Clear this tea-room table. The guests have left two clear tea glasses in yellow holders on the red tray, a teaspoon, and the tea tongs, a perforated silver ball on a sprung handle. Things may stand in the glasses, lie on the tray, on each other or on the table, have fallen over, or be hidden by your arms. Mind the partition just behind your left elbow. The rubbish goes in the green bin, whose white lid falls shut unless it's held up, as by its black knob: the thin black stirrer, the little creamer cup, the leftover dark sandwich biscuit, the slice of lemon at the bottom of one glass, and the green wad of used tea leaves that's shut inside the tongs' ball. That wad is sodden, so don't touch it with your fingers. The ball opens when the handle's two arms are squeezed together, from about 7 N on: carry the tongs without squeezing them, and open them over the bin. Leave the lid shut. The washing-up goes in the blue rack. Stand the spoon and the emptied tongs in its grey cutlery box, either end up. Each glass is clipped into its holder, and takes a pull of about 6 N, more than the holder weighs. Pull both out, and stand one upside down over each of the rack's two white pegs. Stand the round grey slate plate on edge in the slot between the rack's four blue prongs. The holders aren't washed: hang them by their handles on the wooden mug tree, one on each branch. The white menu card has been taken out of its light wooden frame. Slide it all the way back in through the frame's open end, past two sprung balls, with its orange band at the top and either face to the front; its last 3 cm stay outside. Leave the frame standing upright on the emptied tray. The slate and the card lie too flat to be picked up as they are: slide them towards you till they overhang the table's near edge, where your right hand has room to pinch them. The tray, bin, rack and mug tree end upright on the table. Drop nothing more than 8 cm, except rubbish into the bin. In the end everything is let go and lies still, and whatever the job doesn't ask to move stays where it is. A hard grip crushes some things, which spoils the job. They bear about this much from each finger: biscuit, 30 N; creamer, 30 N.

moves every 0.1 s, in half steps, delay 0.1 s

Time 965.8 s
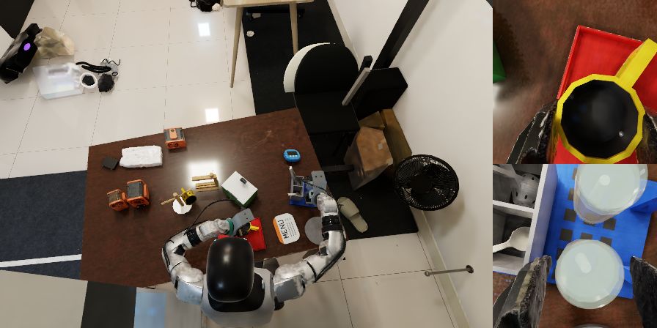C563 R570765352498584554600501502057e568716288 L499779320558579521534501406053e436737292

hold
hold
R499482494
R500464488
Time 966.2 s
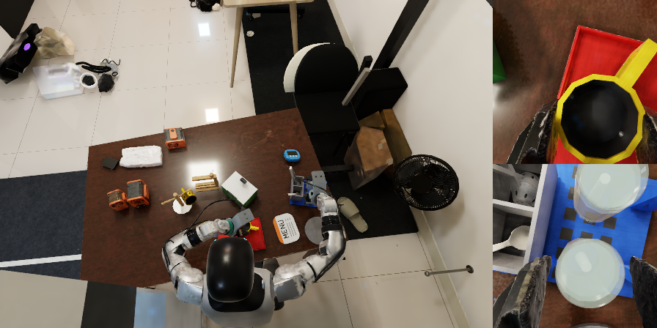C563 R571765352499585553600500502057e568716288 L499779320558579521534501406053e436736292

R496448487 L500480500
R495446485 L498460500
R494464489 L500454500
R495480495 L502462498
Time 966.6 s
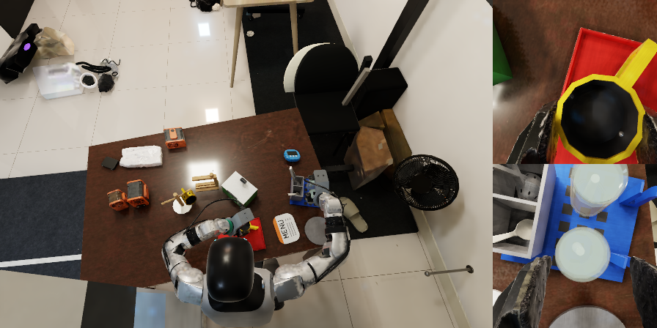C563 R571758350499585553600500502057e570713286 L499776320557579522534502406053e436736293

R496492501 L500474498
R500494502 L502474498
R500494500 L502474500
R502496500 L502476500
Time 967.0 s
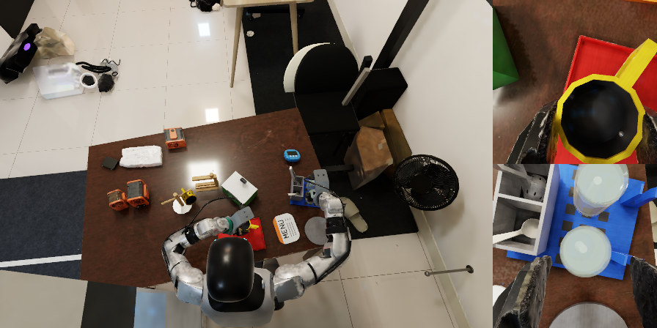C563 R571757350499585553600500502057e570712286 L498771320557579522534502406053e436734294

L504480501
L504486501
L504490499
L504492499
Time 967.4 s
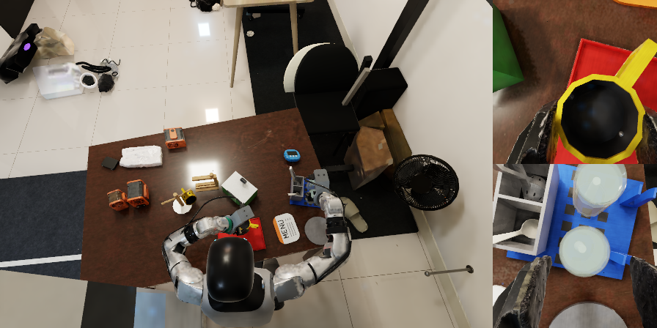C563 R571756350498585553600500502057e570712286 L498770320557579522534502406053e436734294

L504492499
L502494500
hold
hold
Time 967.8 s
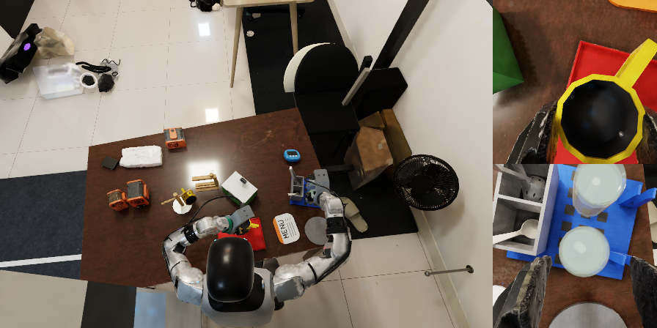C563 R571756350498585553600500502057e571712285 L499769320558579522534501406053e436734294

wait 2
R503504470500494500500 L497496508499490496490
R507508440498488502500 L494490513500480490490
R504504423497482504500 L491486517501474486490
R494504434499478508500 L491484519503472484490
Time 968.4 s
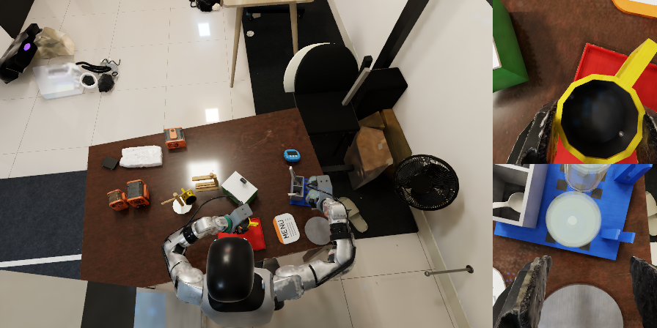C563 R574759341498586550600499505057e573710280 L498768322559577526540500409053e436735293

R493510436497478508500 L492482519503472484490
R496512442497480508500 L494482519503472484490
R497526449493482507500 L495480517501474484490
R500538455489482506500 L493482517501472484490
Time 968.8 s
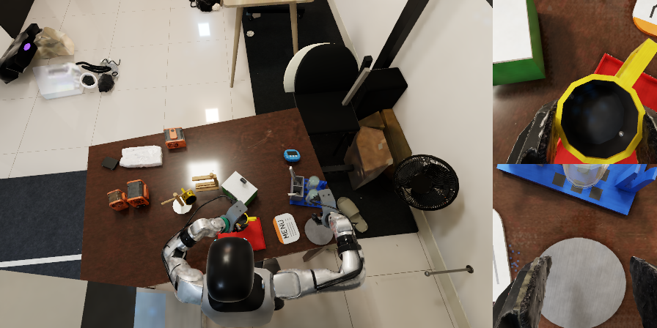C563 R574762327488589544598504517057e576704270 L497765325560571538557496418053e435739289

R504550456485482505500 L493482517501474484490
R511542463486490499500 L492480521504468480490
R512526478490496498500 L489478525504464478490
R512512488 L489476525502460476490
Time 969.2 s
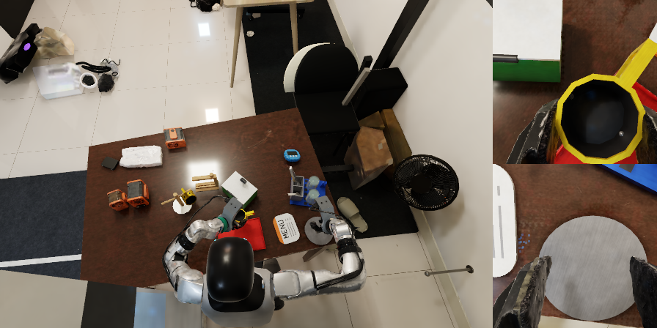C563 R573767322481591538596509526057e576704268 L495763328559565548569492428053e436743286

R510508490 L489474526502460476490
R510508492 L489474525502460476490
R509508494 L487476524502458476490
R509506496 L487476524502458476490
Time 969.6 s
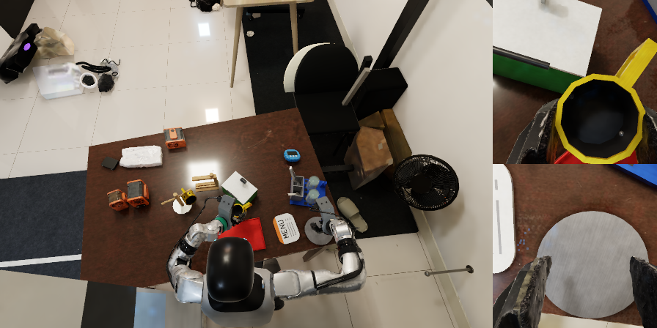C563 R573768322481591537596509526057e576704268 L493759334553557563583483447053e439747281

R505504495 L486478524502460476490
L486478524504460478490e521516484
L486480524504458478490
L486480522504458478490
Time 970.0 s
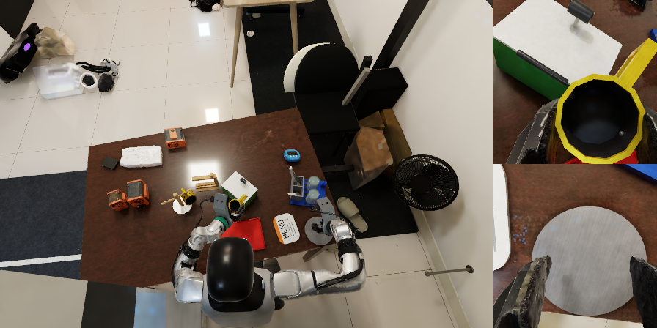C563 R574769321482592536596508525057e576704268 L490754340540548578591470472053e444751277

L489482516502462478490
L479484515503460482490
L474486511505460485490
L460490505506458489490
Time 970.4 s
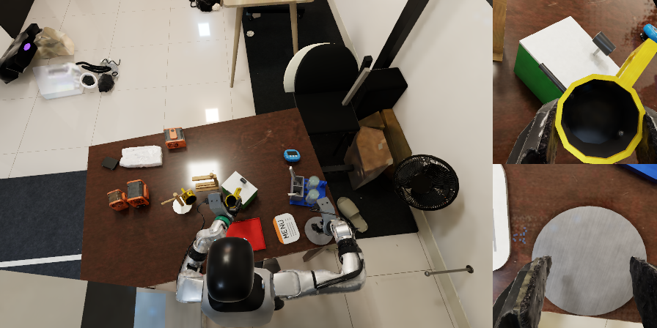C563 R574769321482592536596508525057e576704268 L487751343525543587591458494053e449754275

L457492500508460491490
L450496495509460496490
L445496490511460496490
L434498484512460500490
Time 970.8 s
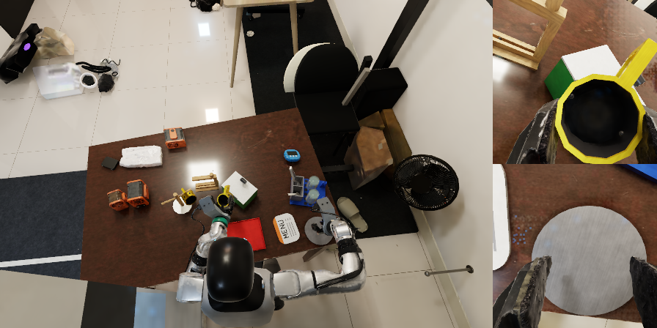C563 R574769321483592536596508525057e576704268 L477751344503539592588454516053e452755269

L429498479512462502490
L427500477513464506490
L427502475513466506490
L441500479511474506490
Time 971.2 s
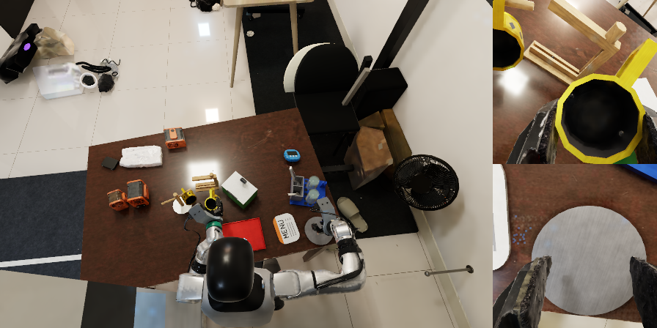C563 R574769321483592536596508525057e576704268 L463752341480534592582455534053e452756262

L441500477511476508490
L438502474510476512490
L432506471510476512490
L430506473510476514490
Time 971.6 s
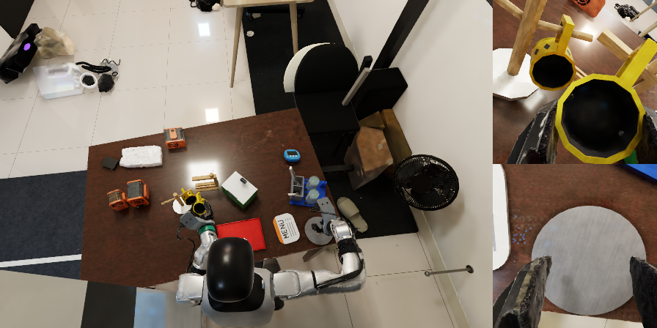C563 R574769321483592536596508525057e576704268 L450754337464528589578457545053e450756256

L428508471510474514490
L428508471510474514490
L426508468510474514490
L426508470508474514490
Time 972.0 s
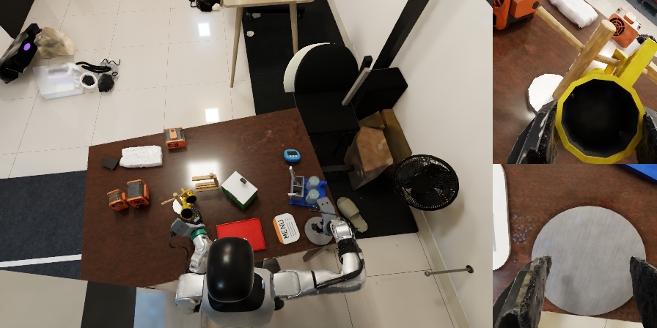C563 R574769321483592536596508525057e576704268 L438756334450523583573459555053e449755251

L432508471508476514490
L455506480506484511490
L465506481504488509490
L471506482503490509490
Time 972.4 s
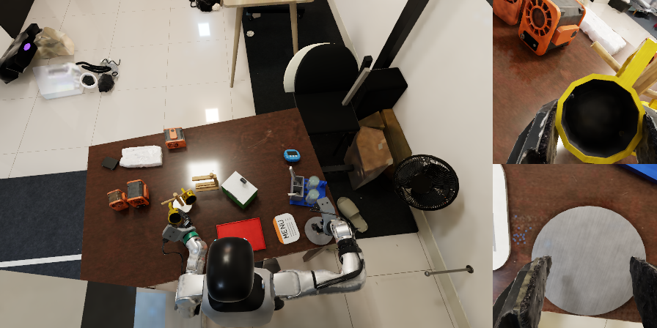C563 R574769321483592536596508525057e576704268 L425757330437516576566461564053e448755249

L471506482503490509490
L478504486503492509490
L484504487501494506490
L490504490501496506490
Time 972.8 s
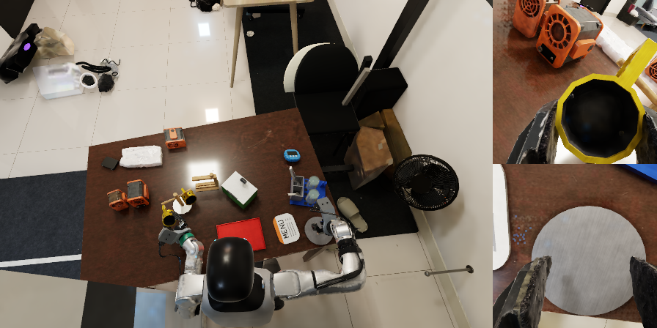C563 R574769321483592536596508525057e576704268 L420758328431513572563461567053e448755248

L492502490501496506490
L494502491501496506490
L493502493501498506490
L495502493
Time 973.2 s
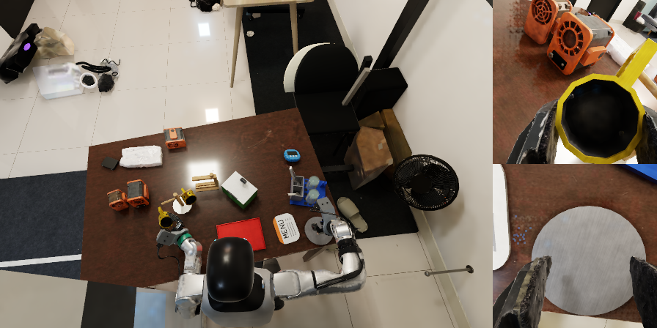C563 R574769321483592536596508525057e576704268 L417759326428512568560462570053e449755248

L501500496
L507498497
L508500499
L508500499
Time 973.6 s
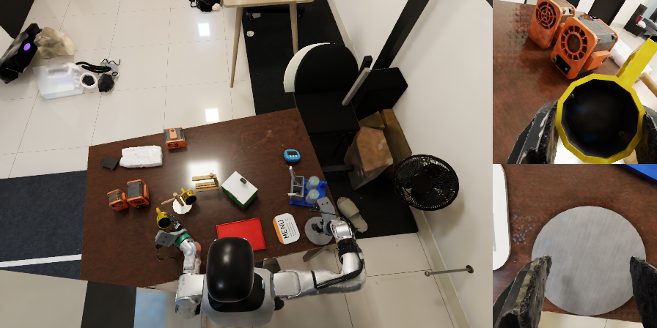C563 R574769321483592536596508525057e576704268 L415759326427510568560462570053e449755248

L510500500
L510502500e509500496
L510500500
L506498499
hold
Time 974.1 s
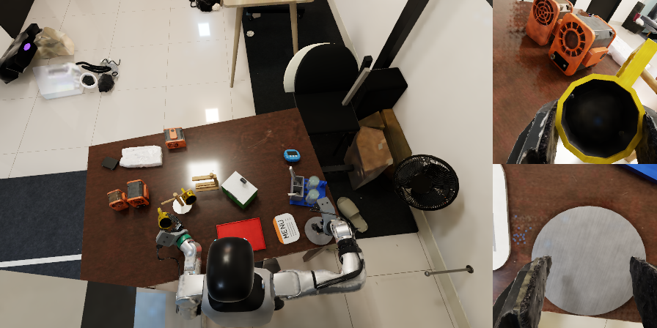C563 R574769321483592536596508525057e576704268 L416759326428510569561462569053e449755248

hold
hold
hold
R491514525 L487504518500498500490
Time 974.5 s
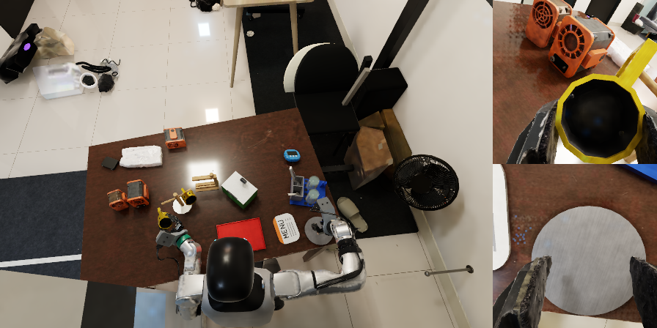C563 R574769321483592536596508525057e576706270 L416759326428510569562463569053e449755249

R483530550 L473506536
R489534539 L474510534
R502544521491500494500 L479516529496498499490
R502546525493498495500 L484516530
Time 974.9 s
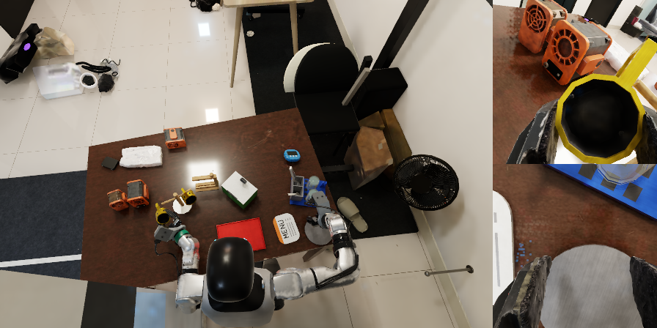C563 R571772329482591538596509526057e574713275 L413759331428509568562463570053e448755253

R496548524 L498514532
R505546505495500495500 L512516525
R507534497 L523512520
R500522500 L531510520
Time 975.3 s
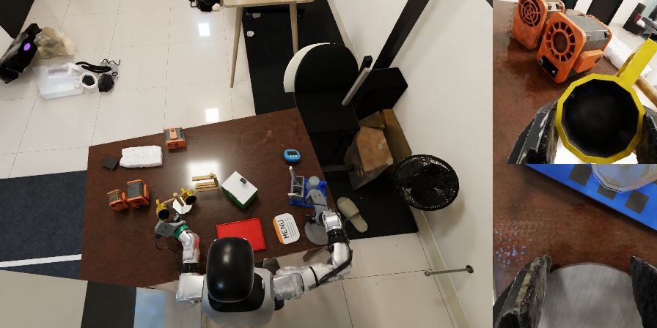C563 R570779332482591536596509526057e573718278 L414762336427510568561464570053e449756258

R501512494 L533510520
R502506486 L533510520
R507504471 L524510514
R513498464 L515508509
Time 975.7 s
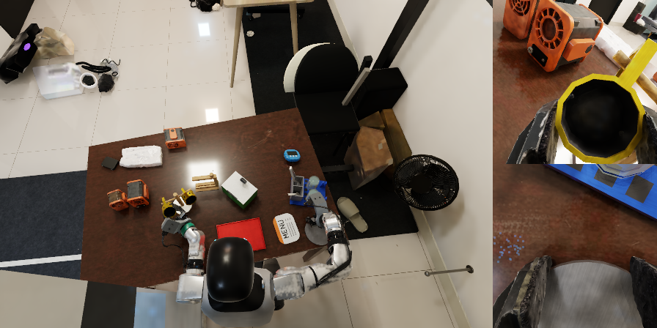C563 R573781330483592536596507526057e573718276 L418763338427510568561464571053e452757260

R514500456 L509506506
R514502454 L507500505
R509504463 L507498507500502498522
R503504472 L507496507500502498522
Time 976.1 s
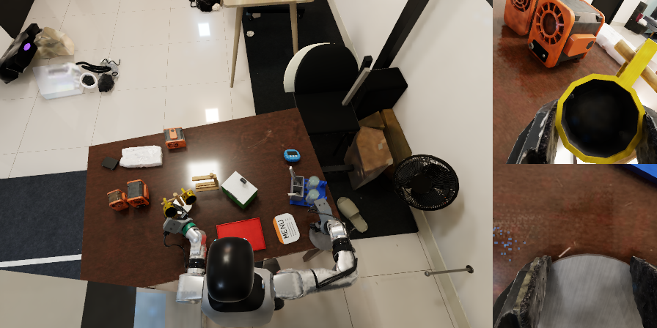C563 R576780323484591537596506526057e575715271 L418764338427510567561465571058e452757261

R497506483 L507496505500502498515
R496506487 L504502503
R496484491
R493462493498500500500
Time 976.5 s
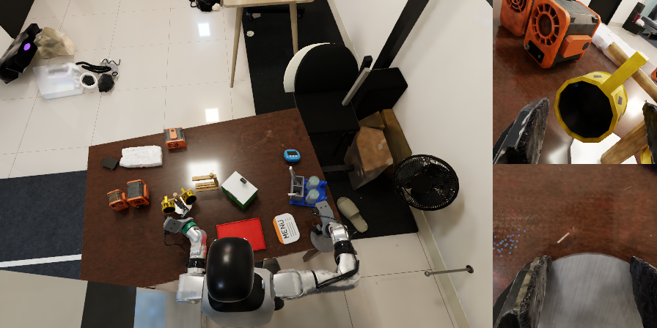C563 R577780322484591537596506526057e576713269 L419764339427509568561464570073e453757261

R491464482506496489483 L517502485
R484474477518490481483 L532500469
R477484471527486474489 L546492458
R473480481535482474500 L548486458
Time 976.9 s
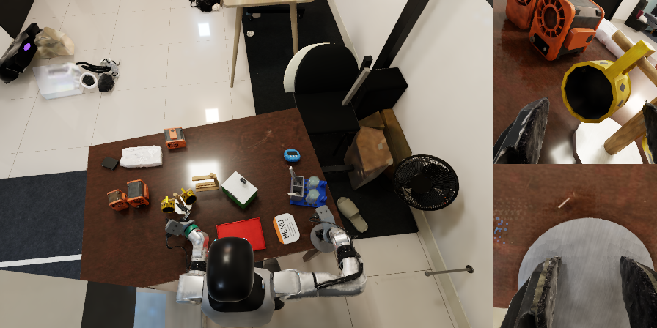C563 R578777315494592537596495529041e576705265 L422765335427512568560464571073e454757258

R470480484537482474500 L546466492495510505463
R470480488539482475500e494470487 L542446524486520508463
R473480503531488485500e499494484 L529456530486520508475
R480480498532488481500 L529462532482522507494
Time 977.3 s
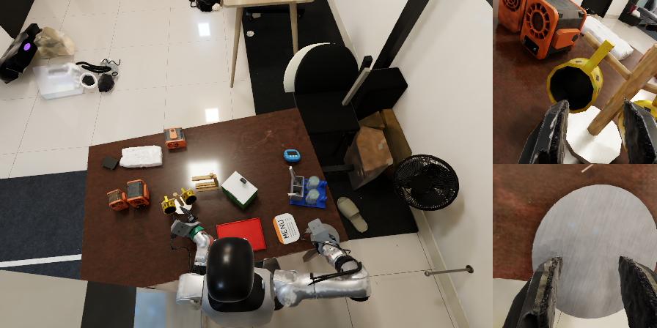C563 R575775307505585553589472535040e575697262 L430757336433511573568470567037e454757256

R487486481529486475500 L532460536479524506500
R489496472518490481500 L527464529483520505500
R488498465516488479500 L529466530481520505500
R490502453517490475500 L530464534479522506500
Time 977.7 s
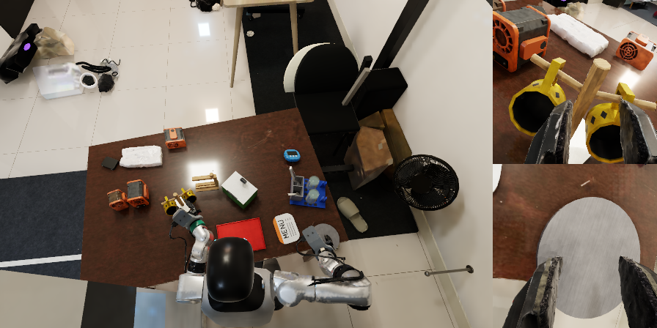C563 R574773306513575565582455535040e576698257 L435751341441517579576479561037e450756262

R489504457514492480500 L521466528483518505500
R488506453512490478500 L525476529479520504500
R491508448515488472500 L534476537475522504500
R492510444518488467500 L550478548473528505500
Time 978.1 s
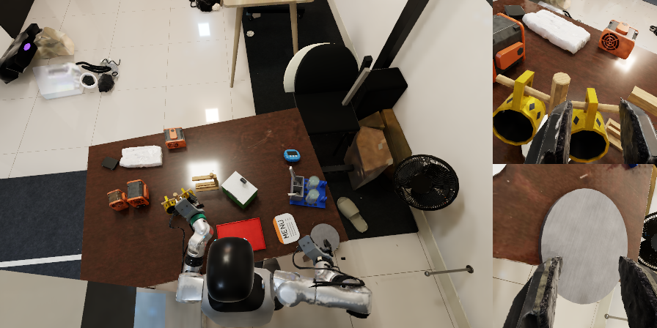C563 R574772300520563575572439533040e575702251 L441743348452523584585488552037e449754272

R491512448519486465500 L559496547469528503500
R493514458509490475500 L541510530475520502500e524484547
R495516462506492479500 L546522529476518498500
R496516465508492477500 L551528534476518498500
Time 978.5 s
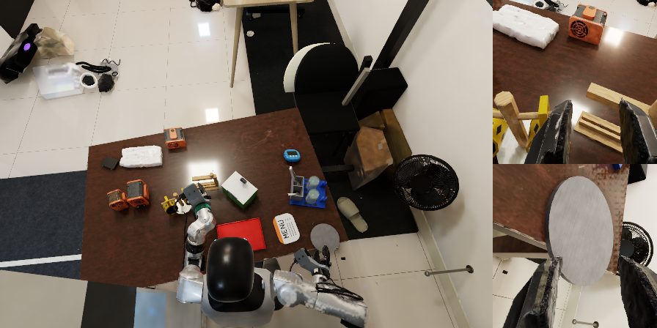C563 R574773296525550583558424529040e574708244 L449742354463534586591496541037e452750284

R496518465508494477500 L556524537478518498500
R496520467507492475500 L560528537478518496500
R495520471506494477500 L561528533478518496500
R495520471506494479500 L559526533480518496500
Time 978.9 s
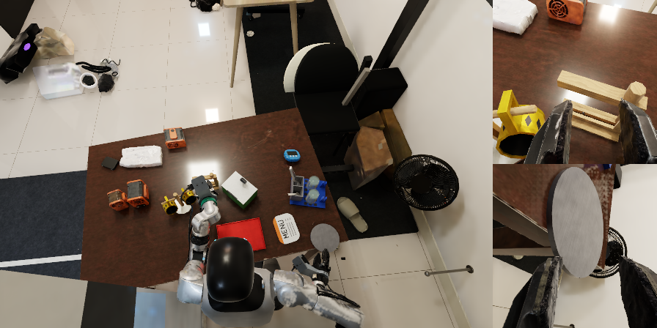C563 R575774294529540587546415523040e572713241 L457745360470544585594499534037e456748289

R494518475503494484500 L548522525484514497500
R496522475506494477500 L530514514491510496500
R501528474510494469500 L517504507496506497500
R501532472510494465500 L509498504
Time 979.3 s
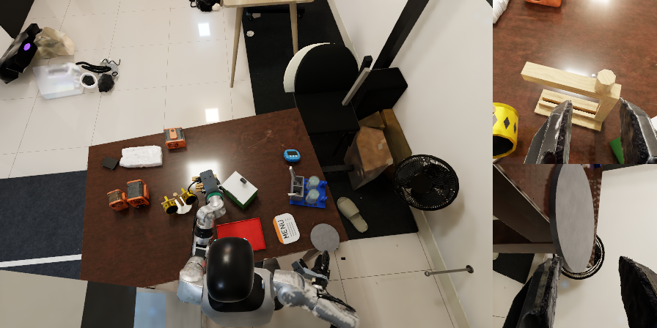C563 R576776292533526591531406516040e569720239 L463749363476551582596501527037e459745292

R501530472508492469500 L508496503
R496526475507492473500 L508494503
R496526477504494476500 L506494503
R494526479504494478500 L506496501
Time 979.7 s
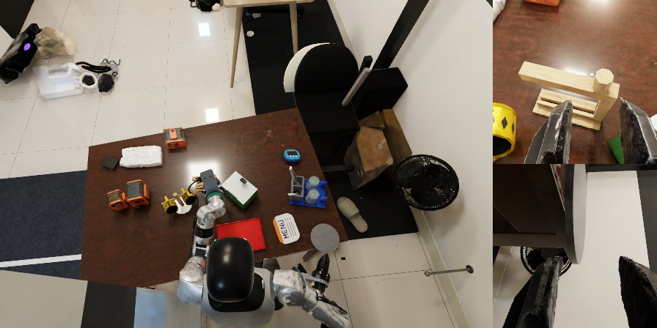C563 R578778291534513593514401509040e565728239 L464749363477552583596501527037e459745292

R496526479504494480500 L506496501
R494524479503494482500 L504498501
R491518480499494492500e479518492
R487514481494496499500e486508487
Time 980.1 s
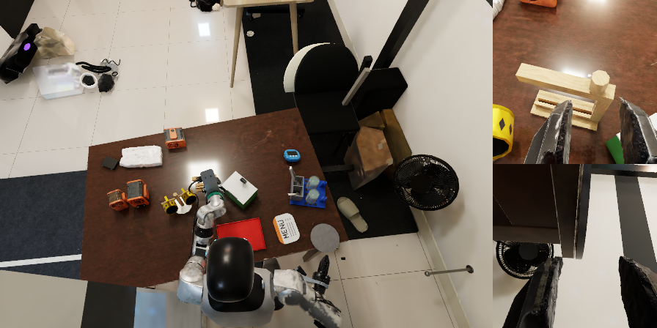C563 R579781290534503594500400503040e562734240 L464749363478551583597500526037e459745293

R488510488496496501500
R488510490
R488510490
R487508492
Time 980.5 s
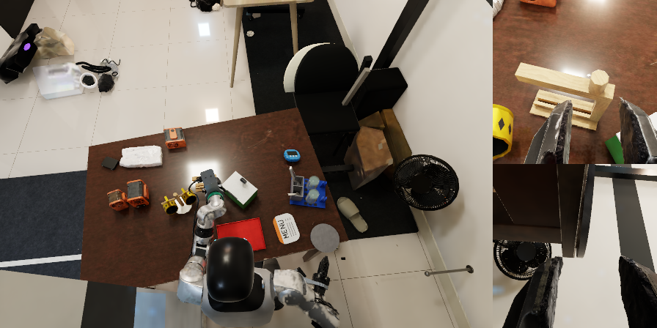C563 R579781289533503594500400503040e561735239 L465749363478551583597500526037e459745292

R493506493
R495504495
R498504498
hold
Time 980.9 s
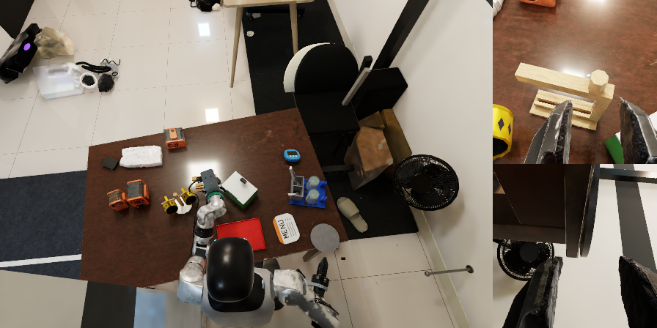C563 R578782288532505595500400505040e561735239 L465749363478551583597500526037e459745293

hold
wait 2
R507500519 L495510517
R513500539 L492520533
R519498550 L488524545498500500500
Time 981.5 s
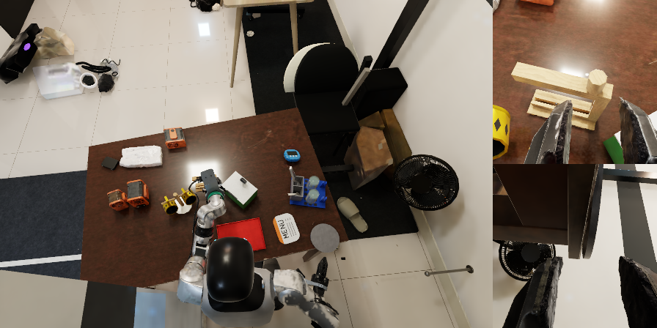C563 R578783290531505595501400505040e561735239 L465750365479552583597499525037e458744293

R525496553 L485522548
R524492545502502498474 L487516538
R524488537502502500474 L489512526500498502500
R519490520500502500485 L491502515
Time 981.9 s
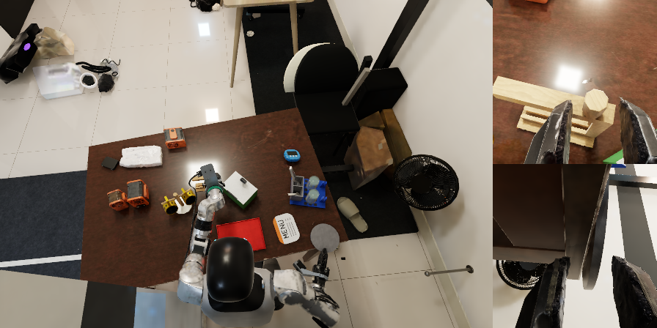C563 R580783298530506595501400506017e562736243 L464755372480554582597499525037e457742296

R514492513 L492496509
R507492507504504501485 L493496503500498502470
R507492505504504499485 L494498501500498502470
R507494505502504498495 L494496501500500502482
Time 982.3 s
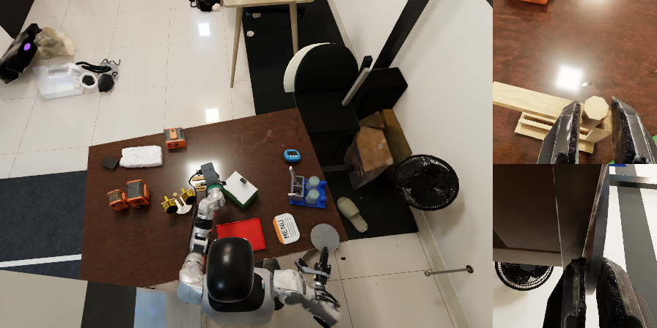C563 R581781299530504595500400505006e563735244 L463755373479554582597499526017e457741296

R507500505500502500495 L496496501500500502491
R506500503500502500495 L498496502500500500491
R506500501 L498496502502500500491
R504478501 L498468500
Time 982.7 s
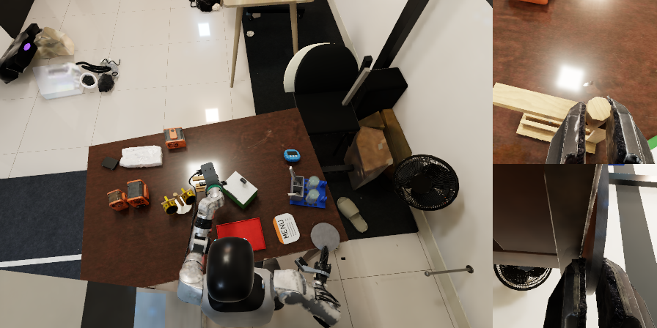C563 R581781300530504595501400504006e564734244 L463755373479554582597500525016e457740297

R502460500 L498438500
R500454500 L498446500
R494456509508500501495 L502474498
R496464509508500499495 L502496498
